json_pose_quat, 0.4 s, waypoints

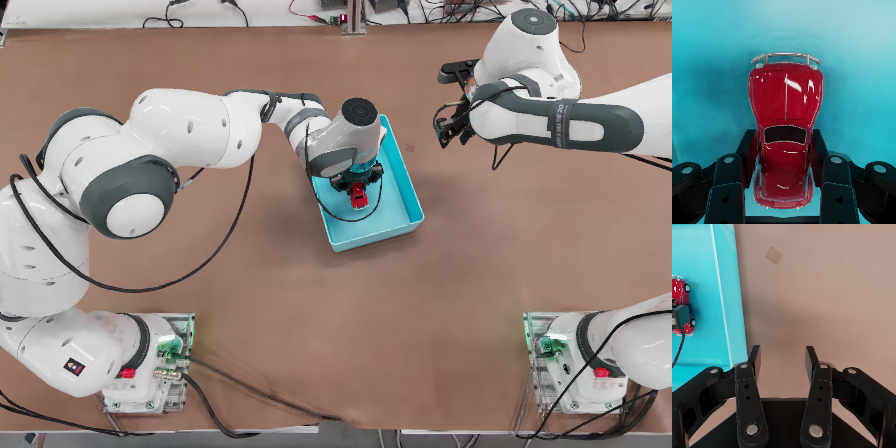R 445 -226 198, -3 10 -99, 25 -96 -11, 46. L 399 1 37, -1 -1 -100, 26 -97 1, 40. Camera -49 35 1036, 33 2 -94, 0 -100 -2
{"right": {"position": [0.445, -0.226, 0.198], "rotation": [0.052, -0.991, -0.126, 0.006], "gripper": 0.046}, "left": {"position": [0.399, 0.001, 0.037], "rotation": [0.005, 0.992, 0.129, -0.006], "gripper": 0.040}}

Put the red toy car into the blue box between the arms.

{"right": {"rotation": [0.052, -0.991, -0.126, 0.005], "gripper": 0.045}, "left": {"position": [0.407, -0.003, 0.019], "rotation": [-0.001, 0.991, 0.136, 0.000], "gripper": 0.000}}
